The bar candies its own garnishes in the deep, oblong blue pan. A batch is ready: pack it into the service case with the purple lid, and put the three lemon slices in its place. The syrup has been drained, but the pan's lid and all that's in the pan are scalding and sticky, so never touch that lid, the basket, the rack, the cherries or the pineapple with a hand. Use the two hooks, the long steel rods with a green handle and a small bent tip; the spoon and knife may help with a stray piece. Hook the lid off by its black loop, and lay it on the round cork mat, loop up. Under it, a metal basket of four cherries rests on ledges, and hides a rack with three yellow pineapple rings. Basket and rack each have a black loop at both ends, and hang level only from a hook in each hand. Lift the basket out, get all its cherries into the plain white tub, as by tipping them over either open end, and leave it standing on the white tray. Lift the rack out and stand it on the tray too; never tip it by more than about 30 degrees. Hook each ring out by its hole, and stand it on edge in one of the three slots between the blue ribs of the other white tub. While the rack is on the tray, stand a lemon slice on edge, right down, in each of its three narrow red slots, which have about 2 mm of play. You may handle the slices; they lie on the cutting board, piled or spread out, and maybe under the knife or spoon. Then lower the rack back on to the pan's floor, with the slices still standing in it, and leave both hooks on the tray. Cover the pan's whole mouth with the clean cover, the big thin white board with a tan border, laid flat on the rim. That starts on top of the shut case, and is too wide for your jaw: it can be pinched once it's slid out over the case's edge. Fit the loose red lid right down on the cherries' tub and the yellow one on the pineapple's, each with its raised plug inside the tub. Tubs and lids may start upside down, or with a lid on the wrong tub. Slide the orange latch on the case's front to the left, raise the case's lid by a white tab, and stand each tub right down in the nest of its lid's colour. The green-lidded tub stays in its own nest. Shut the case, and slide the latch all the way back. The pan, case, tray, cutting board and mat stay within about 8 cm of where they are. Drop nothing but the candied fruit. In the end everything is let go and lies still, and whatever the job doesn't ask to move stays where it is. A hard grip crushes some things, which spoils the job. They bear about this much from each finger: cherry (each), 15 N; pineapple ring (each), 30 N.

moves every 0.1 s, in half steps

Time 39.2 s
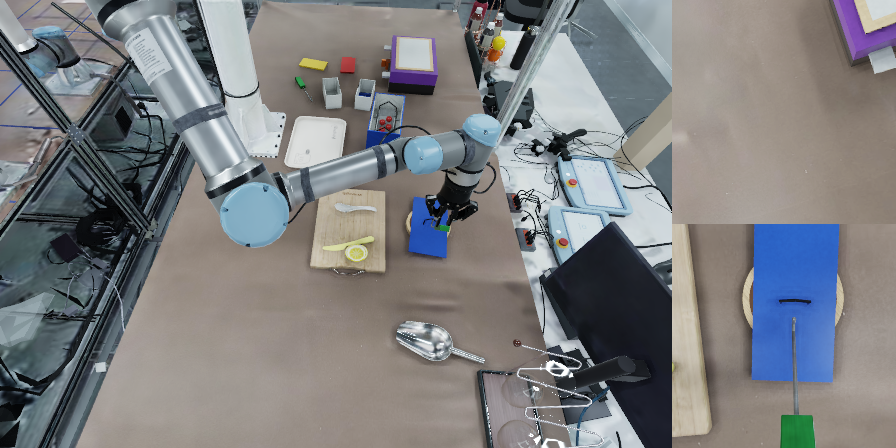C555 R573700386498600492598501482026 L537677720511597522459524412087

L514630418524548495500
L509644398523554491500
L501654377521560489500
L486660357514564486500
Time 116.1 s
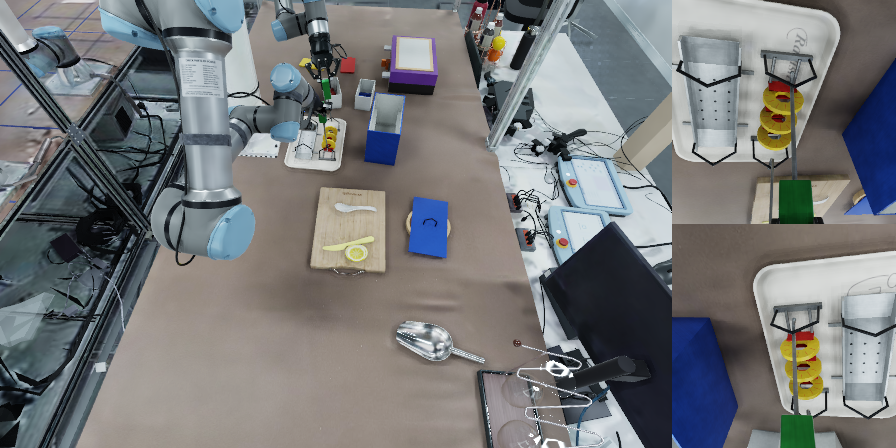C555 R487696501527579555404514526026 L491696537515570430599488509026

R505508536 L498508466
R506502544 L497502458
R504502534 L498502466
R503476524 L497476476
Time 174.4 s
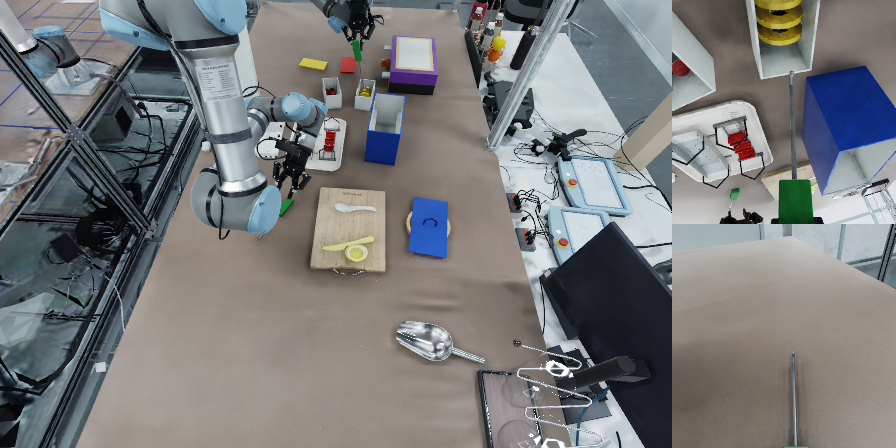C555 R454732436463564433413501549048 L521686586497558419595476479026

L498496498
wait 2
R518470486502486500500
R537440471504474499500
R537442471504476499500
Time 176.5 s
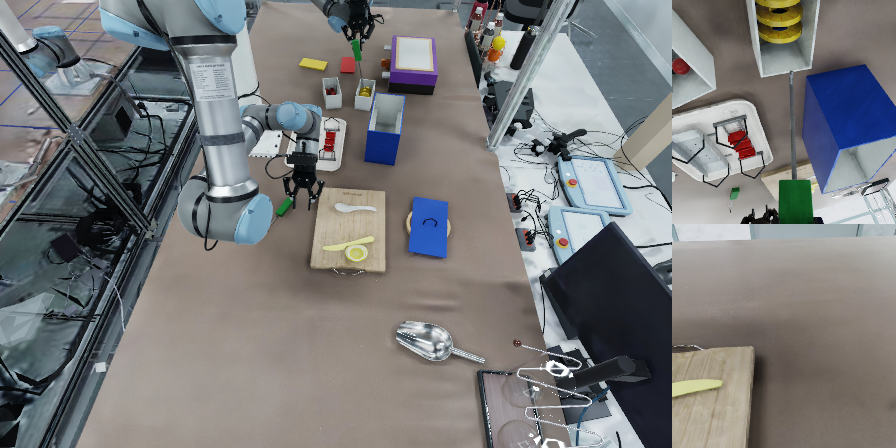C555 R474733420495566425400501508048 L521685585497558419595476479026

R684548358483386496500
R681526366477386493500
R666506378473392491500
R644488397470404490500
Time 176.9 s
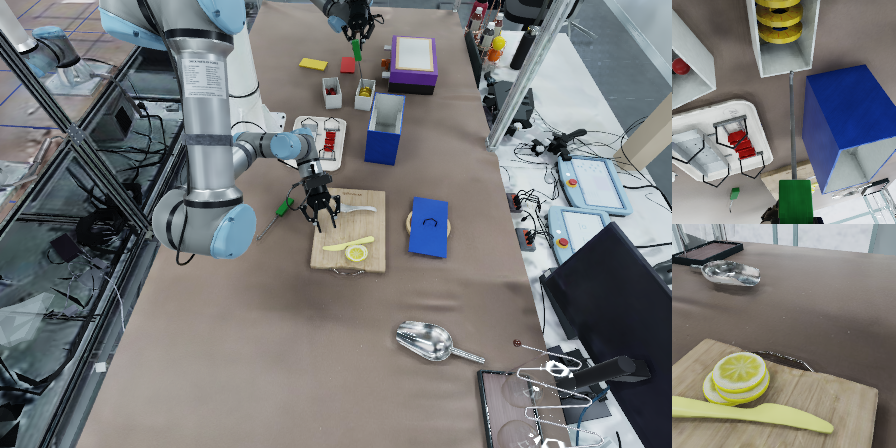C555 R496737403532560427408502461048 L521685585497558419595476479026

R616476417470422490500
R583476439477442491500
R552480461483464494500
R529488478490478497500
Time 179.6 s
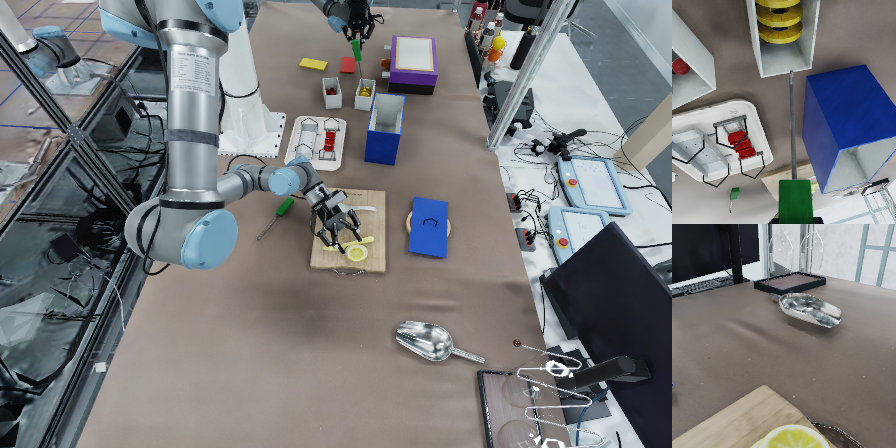C555 R514738388556550434424500435069 L521685585497558419595476479026

R511506493
R511506493
R511504493
R511504493
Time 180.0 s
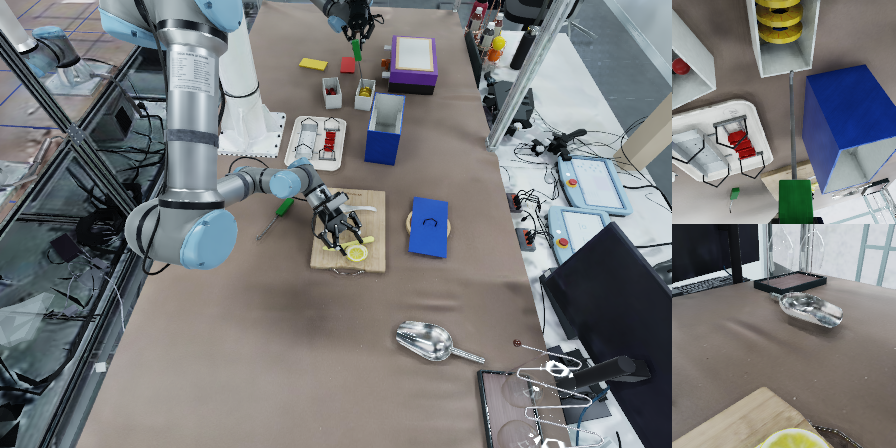C555 R515739387556550434424500435069 L521685585497558419595476479026

R511504493
R509504495
R507502495
R508502497
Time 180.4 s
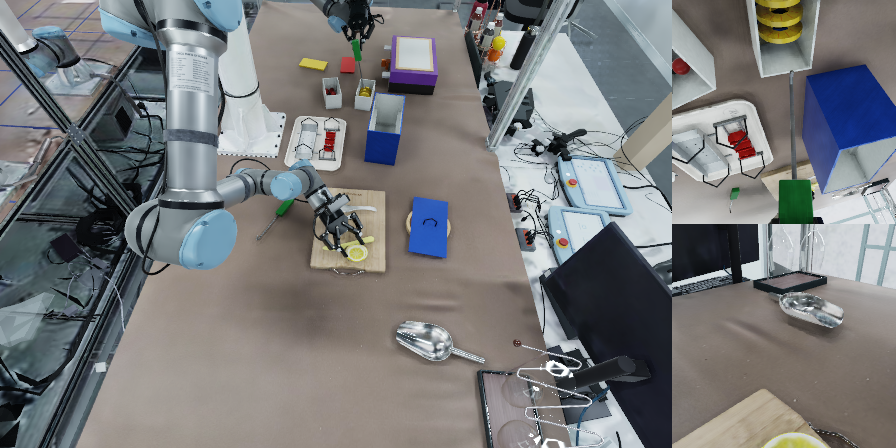C555 R516739386556550434424500435069 L521685585497558419595476479026

R508502497
R508502497
R508502497
R508502497
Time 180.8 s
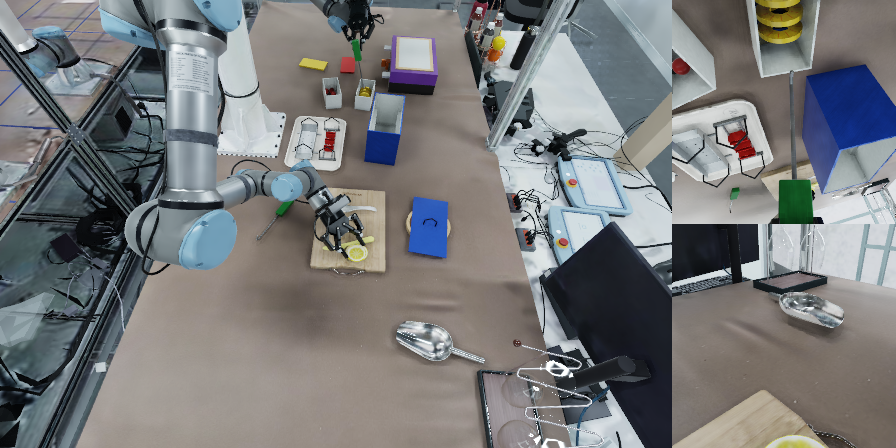C555 R517740385556550434424500435069 L521685585497558419595476479026

R508502497
R508502497
R508502497
R507502495
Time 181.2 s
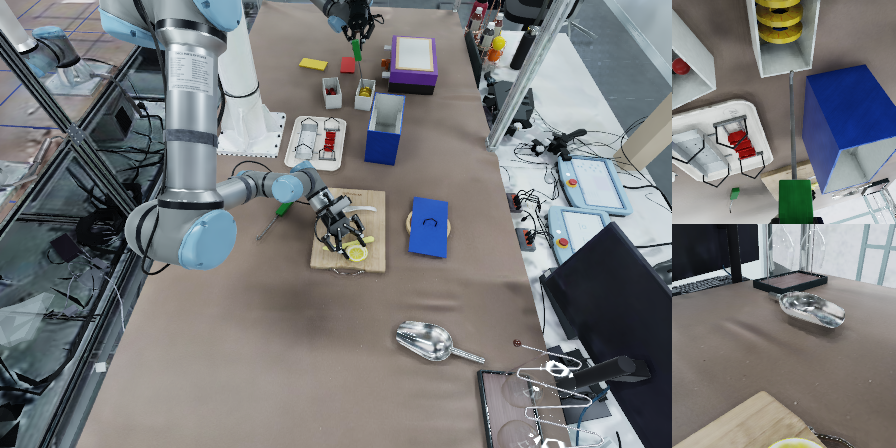C555 R517740385556550434424500435069 L521685585497558419595476479026

R507502495
R506502497
R504500499
hold
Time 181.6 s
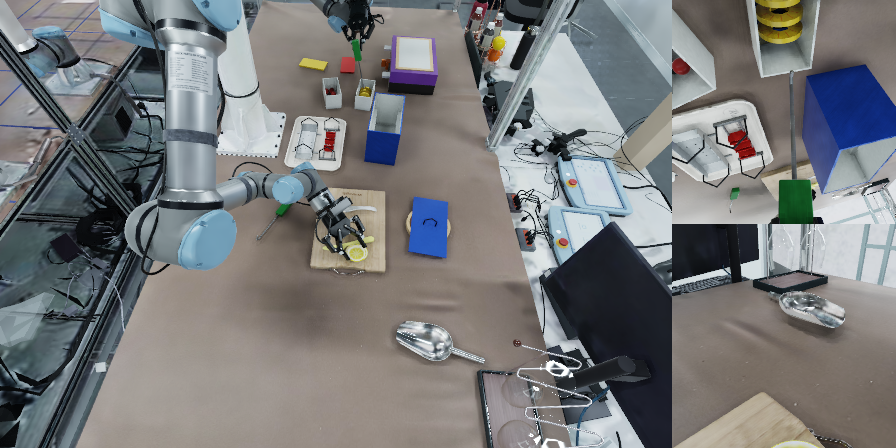C555 R518740384556550434424500435069 L521685585497558419595476479026

hold
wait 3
R502500502500500500460
R502500502500500500460
R500500500500500500460
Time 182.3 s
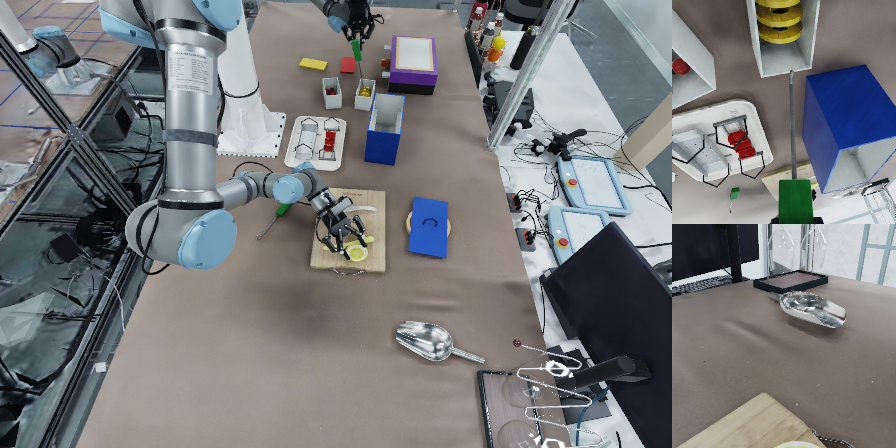C555 R518740384556550434424500435063 L521685585497558419595476479026

hold
R500500498500500500460
R500500498500500500460
R500500498500500500460
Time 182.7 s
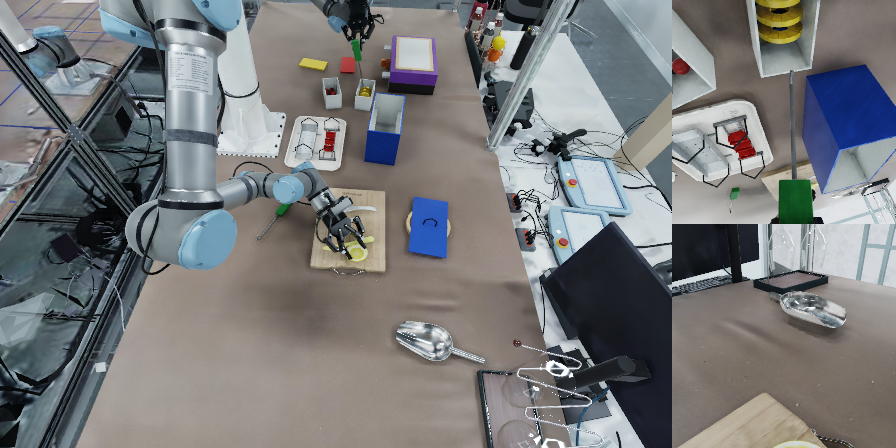C555 R518740384556550434424500435058 L521685585497558419595476479026

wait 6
R498460502
R499420504
R495388525508504499490
R494368545516506500490
R490360568526510501490
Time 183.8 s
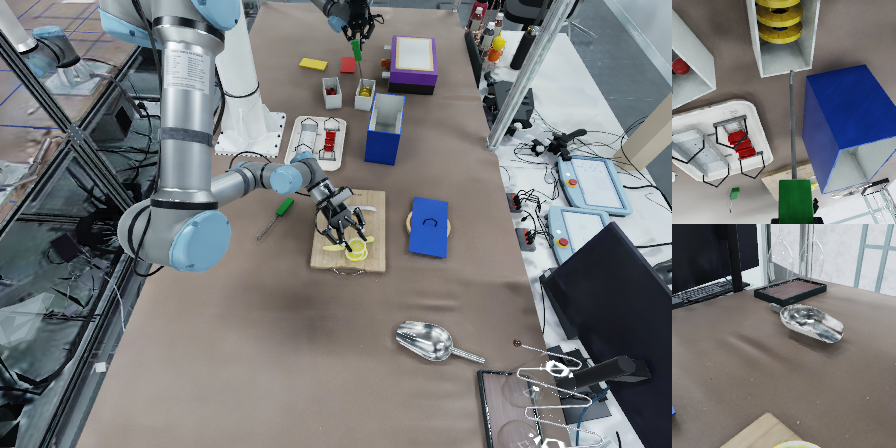C555 R518731386556551434423501436058 L521685585497558419595476479026

R487356586532512500490
R484356597536512499490
R483354603538514499490
R481354605538514499490
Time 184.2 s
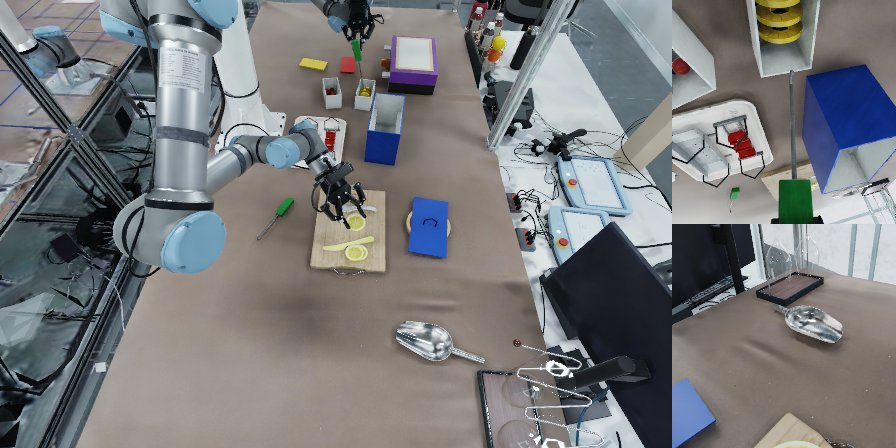C555 R516712397552561440420510441058 L521685585497558419595476479026

R486388582530510500490
R486388584530510500490
R487386586532510500490
R486376597534512500490
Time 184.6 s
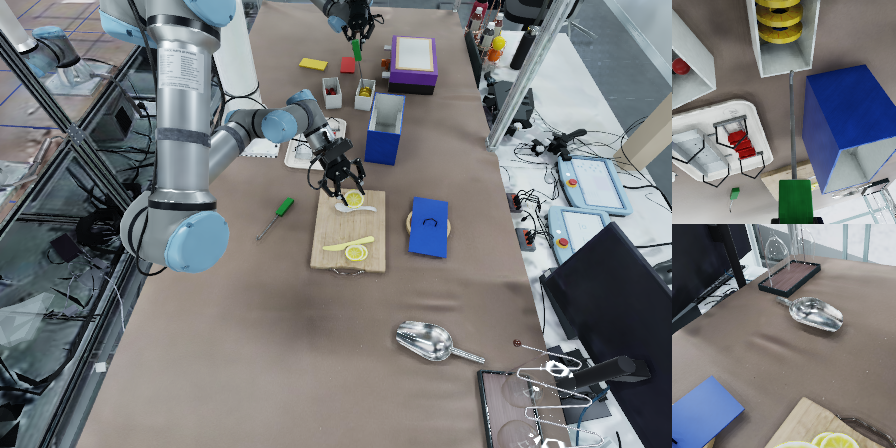C555 R514698408549568446417518447058 L521685585497558419595476479026

R485364605538514499490
R483358607538514499490
R482356609540514499490
R482354609540514501490
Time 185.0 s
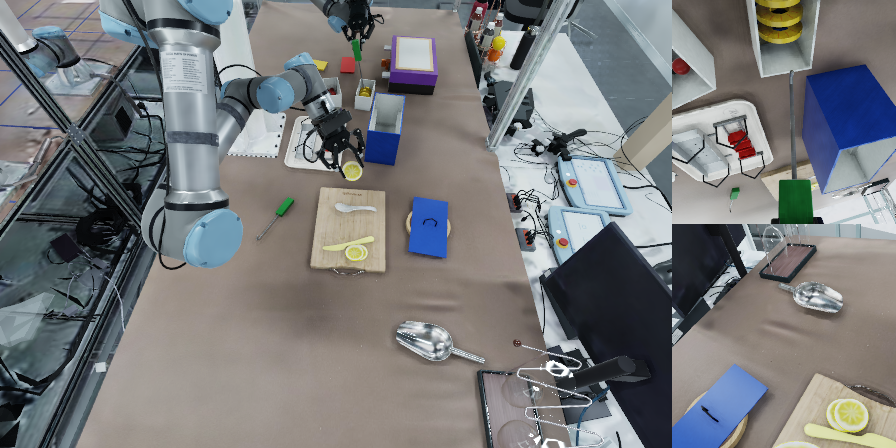C555 R513681421546576455414525455058 L521685585497558419595476479026

R486388582530510500490
R489422558520508499490
R494454533512504500490
R496476517506502499490
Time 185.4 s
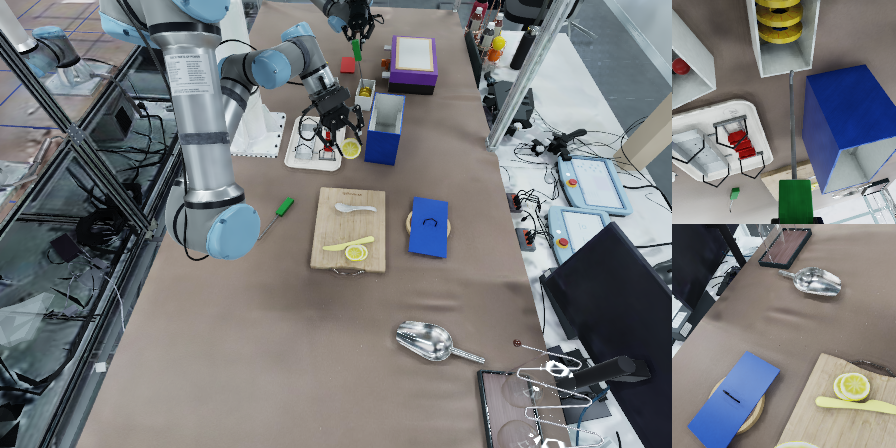C555 R511671428545581461413529461058 L521685585497558419595476479026

R499488508
R499494504
R501496504
R501496504
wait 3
R501502508502500500490
R505516526508502501490
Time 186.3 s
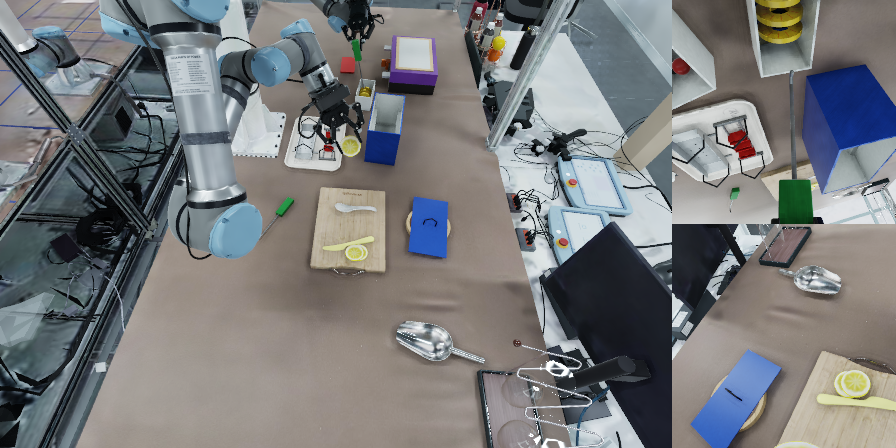C555 R511670429545581462413530462058 L521685585497558419595476479026

R510538551516504500490
R517566585526506501490
R519592619537508503490
R521616653545510504490
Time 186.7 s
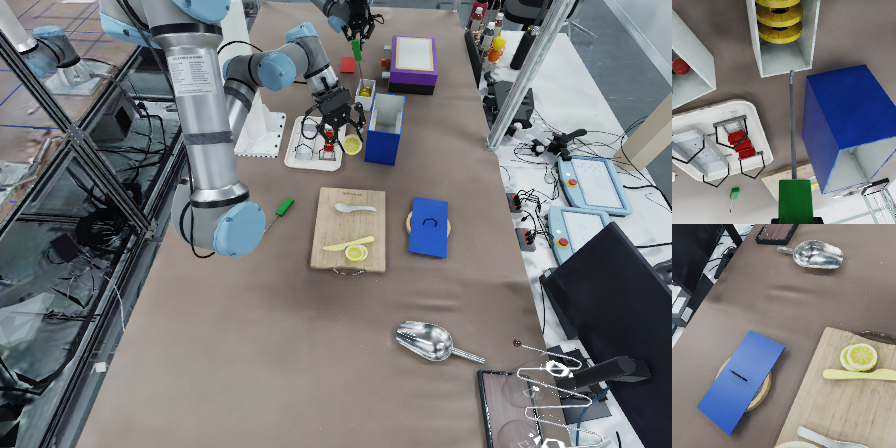C555 R513676438544584469412533467058 L521685585497558419595476479026

R519634681553512507490
R512648706560514511490
R504658723567514516490
R498624676552512514490
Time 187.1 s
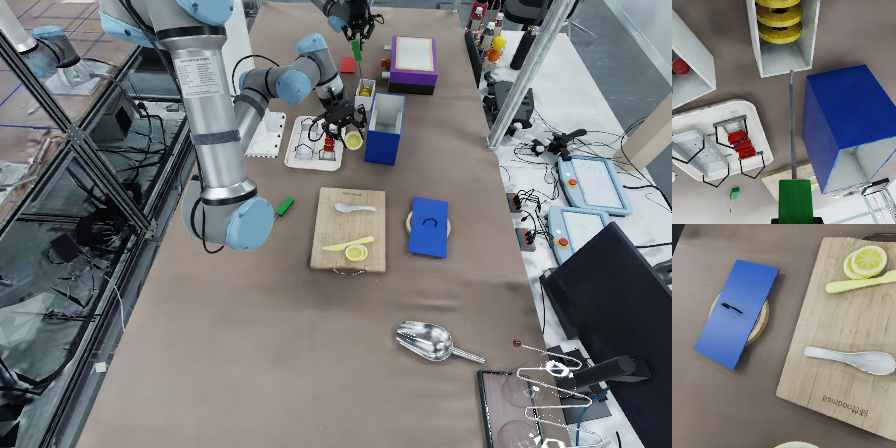C555 R515691458540590485409536478058 L521685585497558419595476479026

R489624683555512517490
R480626690555512521490
R468634708562512524490
R455636717564514530490
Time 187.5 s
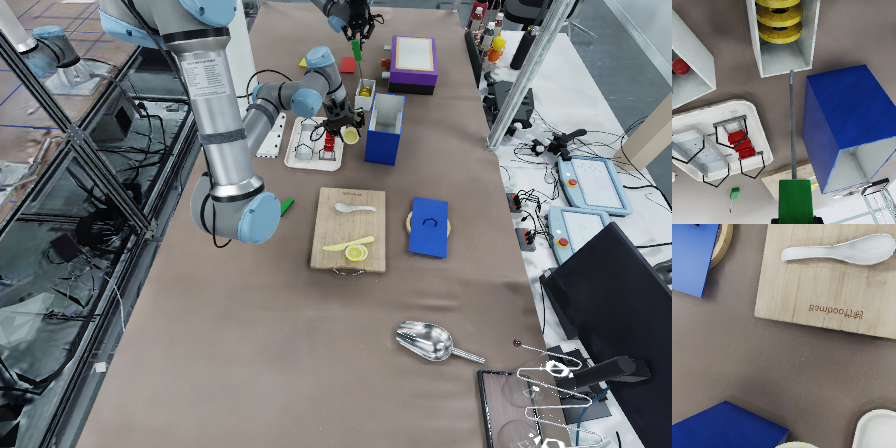C555 R514706481533594505406533492058 L521685585497558419595476479026

R441632717565512534490
R431622706561512537490
R423610689557510537490
R420596667551508536490
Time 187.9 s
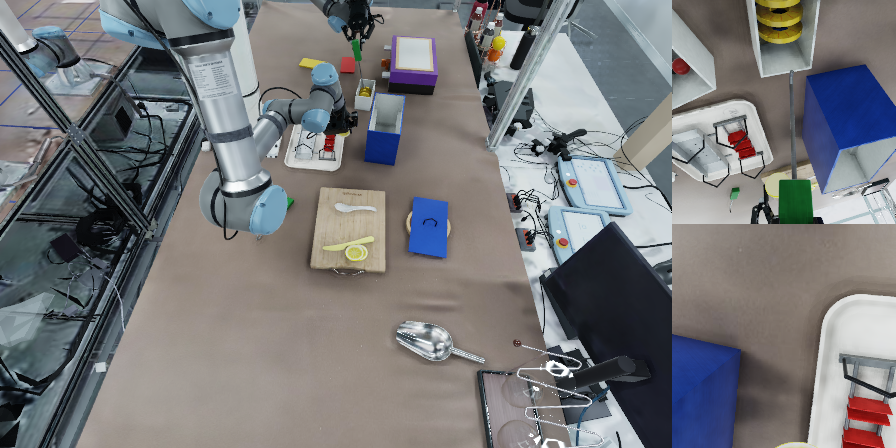C555 R506724509519593531402518505058 L521685585497558419595476479026

R423580643545506535490
R428564618536504530490
R439550590529502525490
R454536564521502520490
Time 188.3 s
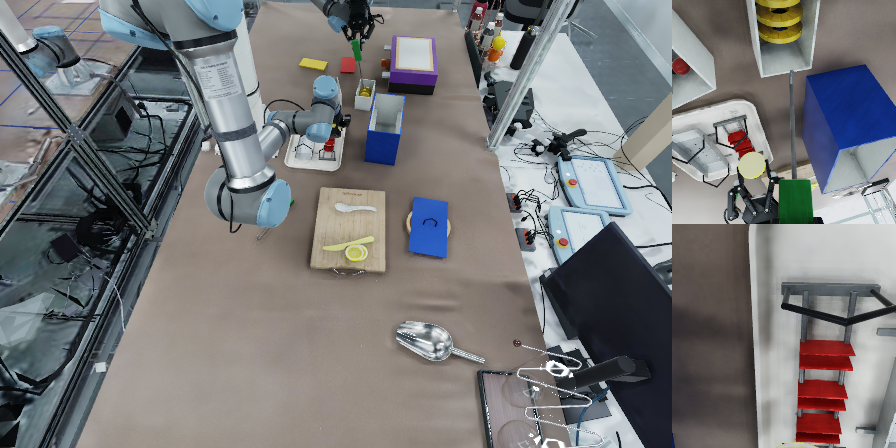C555 R499731523509589545401506509058 L521685585497558419595476479026

R469522540514500512490
R481514525507500507490
R488508514
R493504507
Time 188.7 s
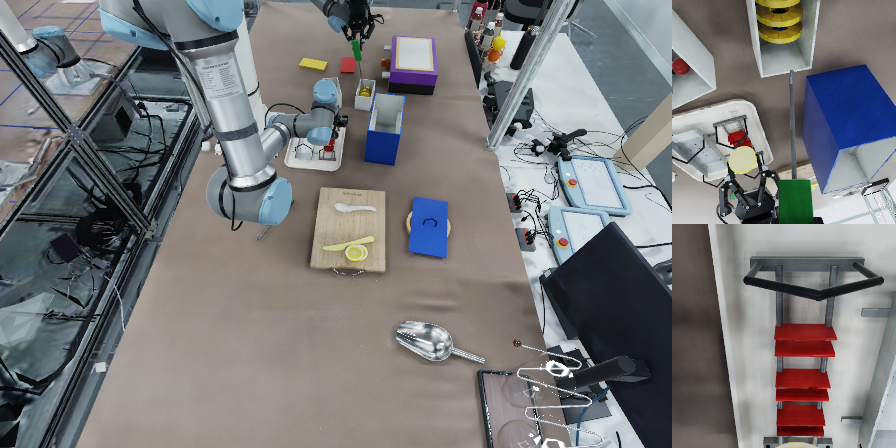C555 R495734528505587549400500510058 L521685585497558419595476479026

R495502505
R496502502
R496502502
hold
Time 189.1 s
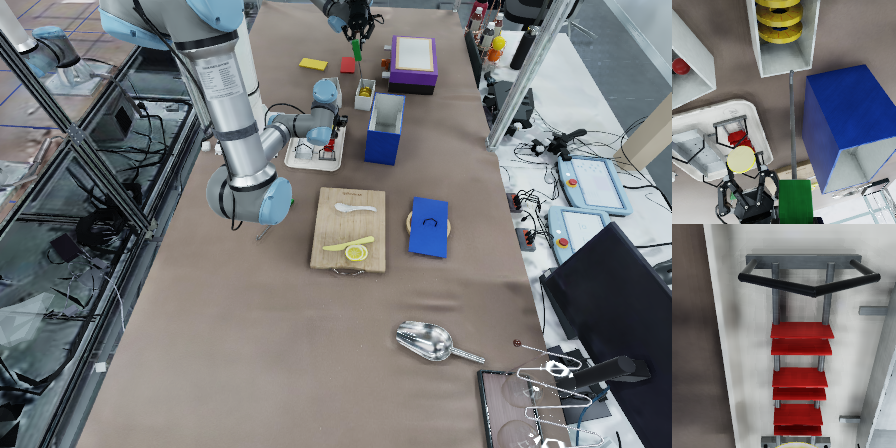C555 R495734528505587550400500509058 L521685585497558419595476479026

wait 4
R500502500
R500504500
R500506500
R502506500
R502508500
R502508500
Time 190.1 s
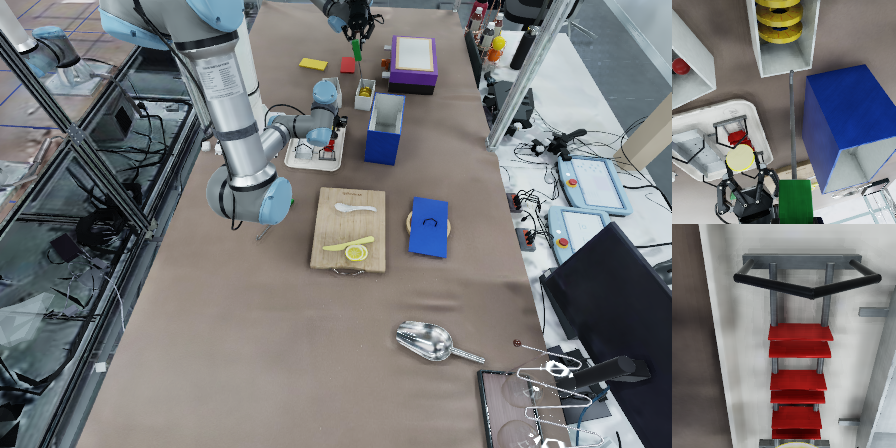C555 R494735528505587550400500509058 L521685585497558419595476479026

R500508500
R500508500
R500506500
R500506500
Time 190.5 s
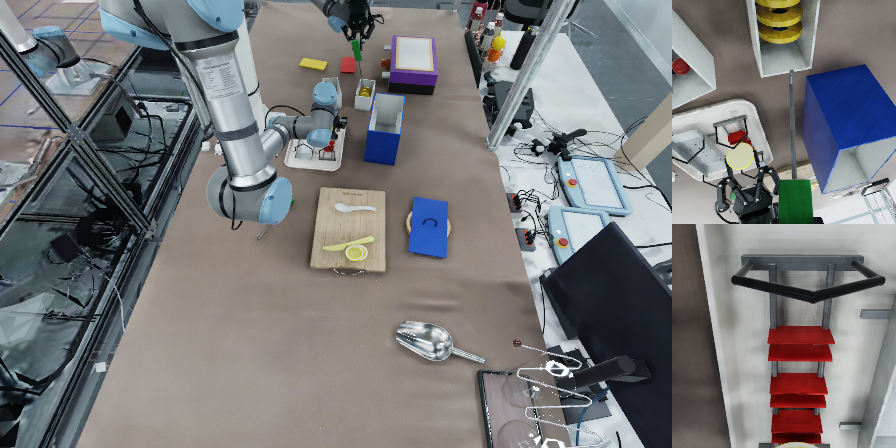C555 R494736529505587550400500509058 L521685585497558419595476479026

R500506500
R500506500
R500508500
R502508500
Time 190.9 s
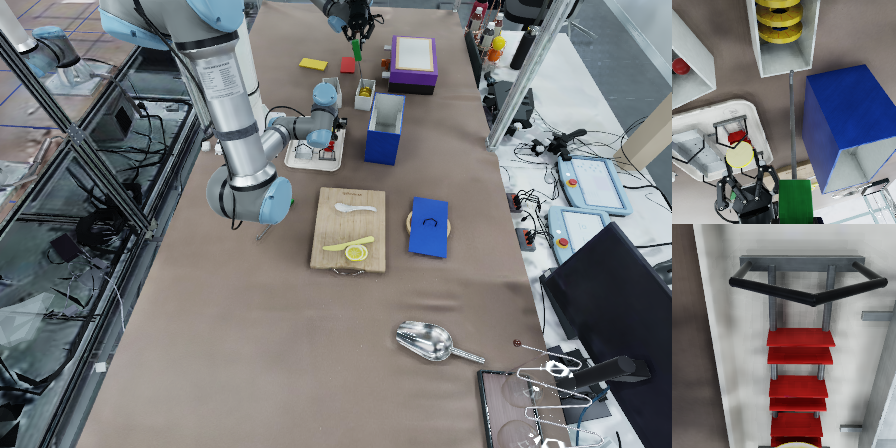C555 R494737529505587550400500509058 L521685585497558419595476479026

R502508500
R502508500
R500508500
R500508500
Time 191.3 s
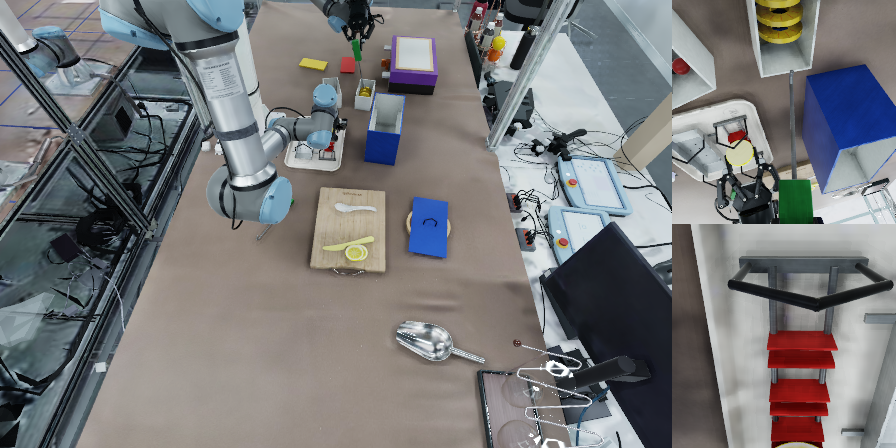C555 R494738529505587550400500509058 L521685585497558419595476479026

R500508500
R500508500
R500508500
R500506500
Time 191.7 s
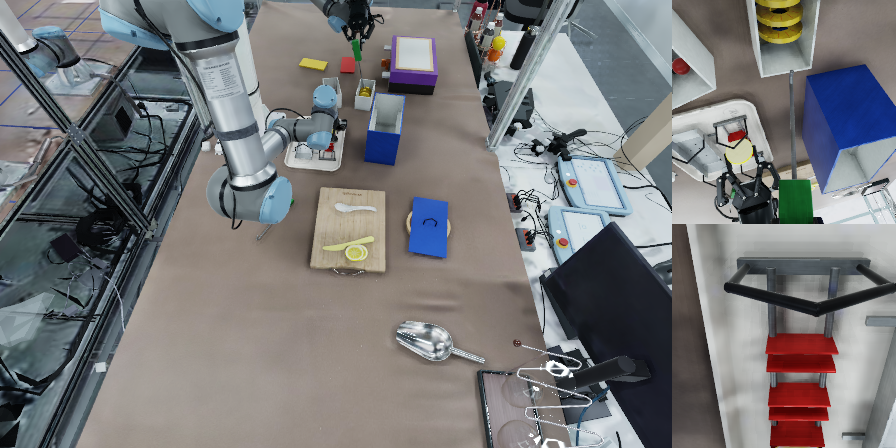C555 R494739529505587550400500509058 L521685585497558419595476479026

R500506500
R502506500
R502506500
R502508500
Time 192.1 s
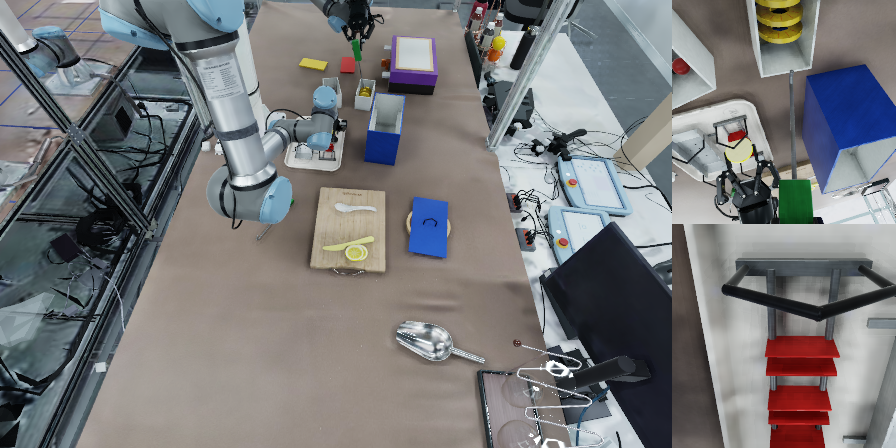C555 R494740529505587550400500509058 L521685585497558419595476479026

R502508500
R500508500
R500508500
R500508500
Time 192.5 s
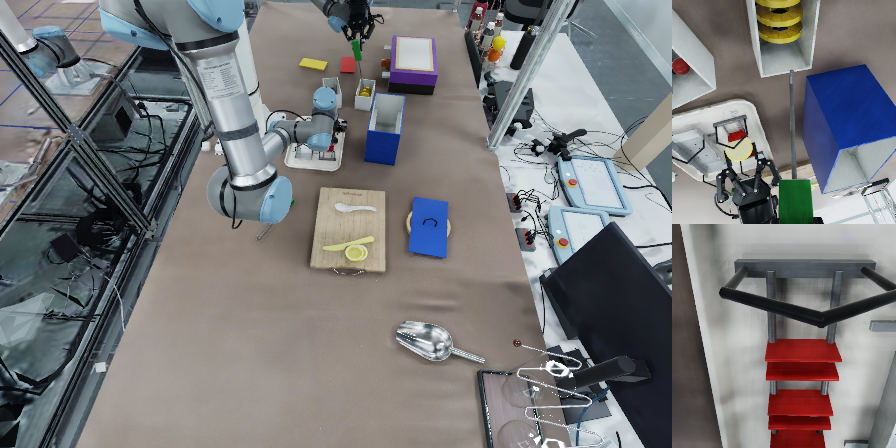C555 R494741529505587550400500509058 L521685585497558419595476479026

R500508500
R500508500
R500508500
R500508500
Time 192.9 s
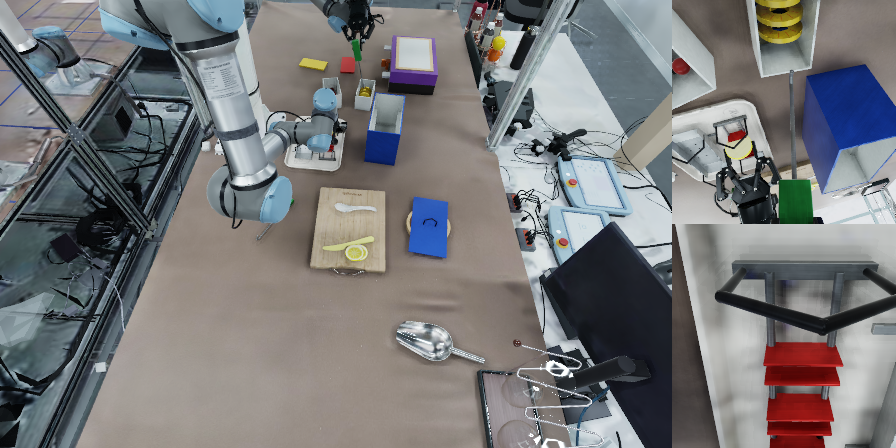C555 R494742529505587550400500509058 L521685585497558419595476479026

R502506500
hold
hold
hold
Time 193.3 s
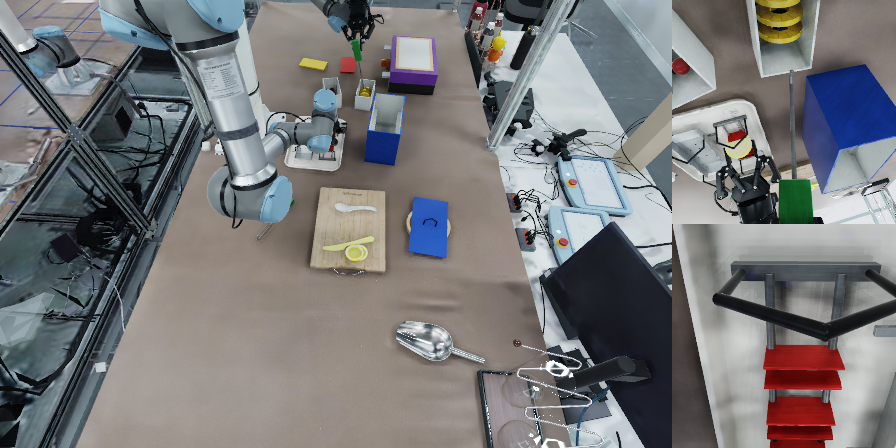C555 R494742529505587550400500509058 L521685585497558419595476479026

hold
hold
R500500498500500500514
R500500498500500500511
R500500498500500500511
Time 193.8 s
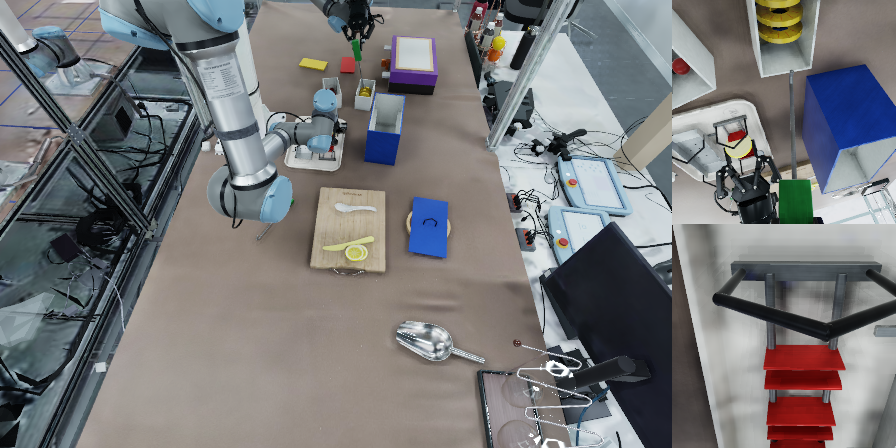C555 R494742529505587550400500509058 L521685585497558419595476479026

R500500498500500500511
R500500498500500500510
hold
hold
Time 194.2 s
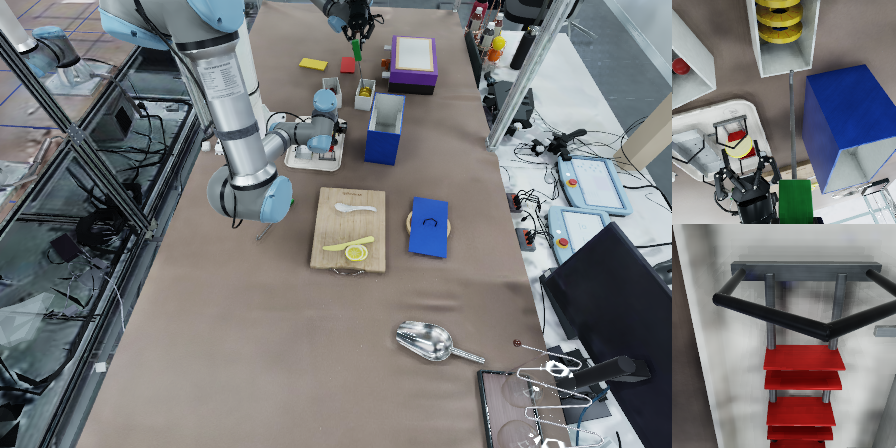C555 R494742528505587550400500509068 L521685585497558419595476479026

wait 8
R500460484
R498422468
R497394462
R497378464
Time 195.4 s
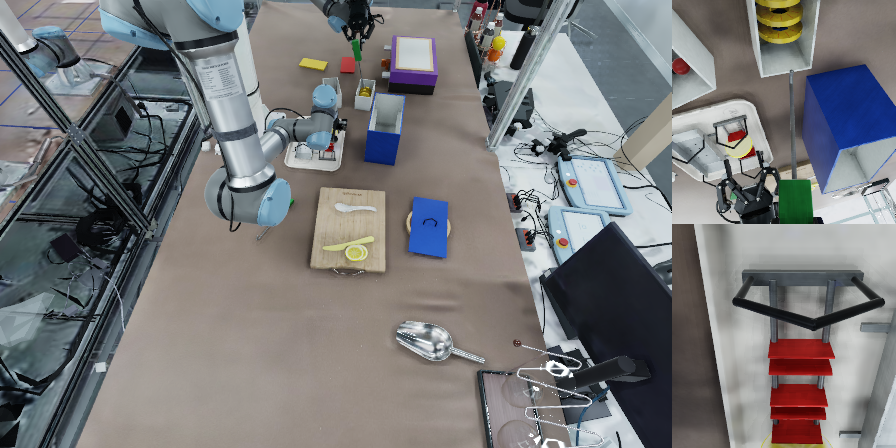C555 R494735526505587550400500509068 L521685585497558419595476479026

R501372458494500499500
R502372451489500495500
R506370433481502492500
R510366418475502491500
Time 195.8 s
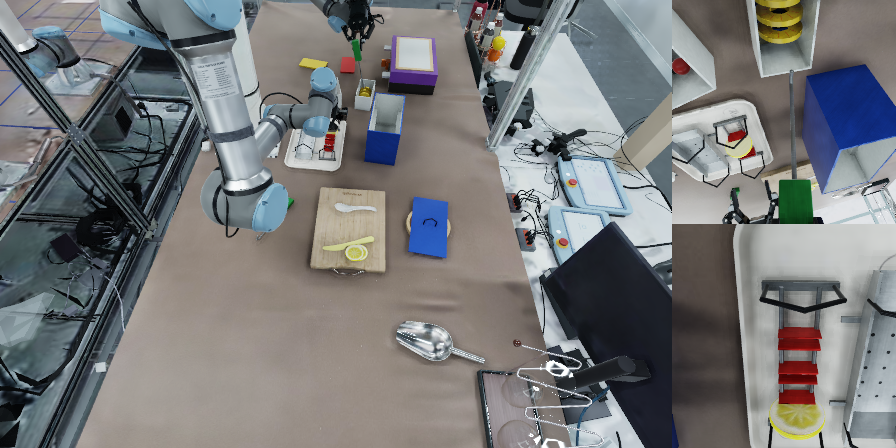C555 R495719520506588546400502509068 L521685585497558419595476479026

R512364406470504490500
R513362396466504488500
R510396418475502491500
R507430441481502494500
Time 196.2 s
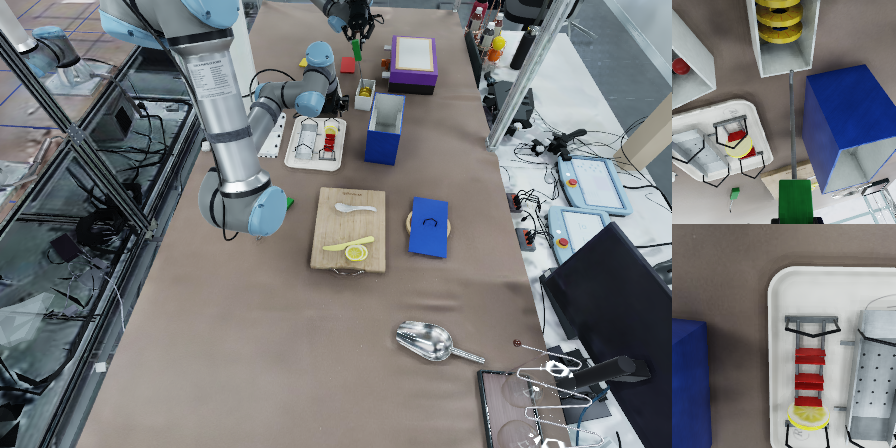C555 R496705511510593536401507510068 L521685585497558419595476479026

R504460465489500495500
R502482482
R501492490
R501496496
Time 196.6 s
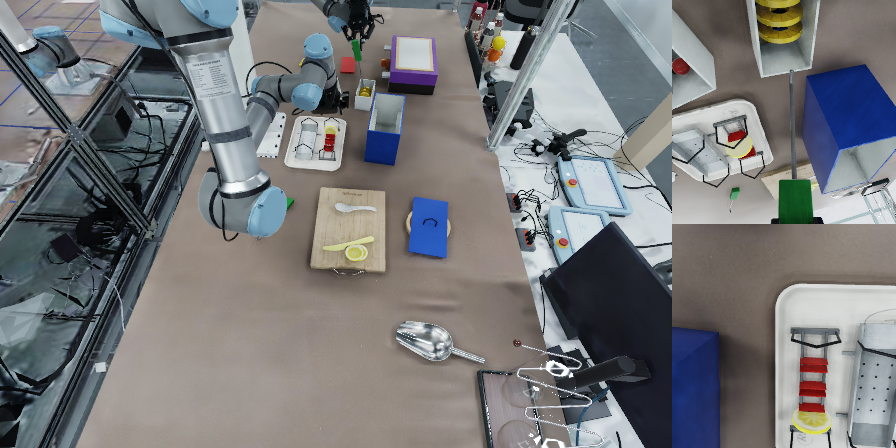C555 R496700507512594532401509510068 L521685585497558419595476479026

R499500496
R500500498
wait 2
R506516485494502499500
R521556443479502495500
R539610376454502488500
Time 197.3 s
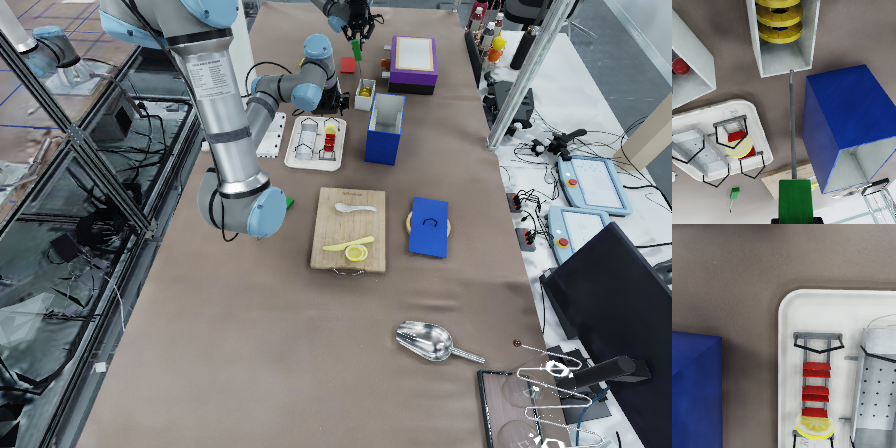C555 R497702504513595529401511510068 L521685585497558419595476479026

R557664293425498481500
R547642317433498484500
R551660250411492483500
R534616304430492489500
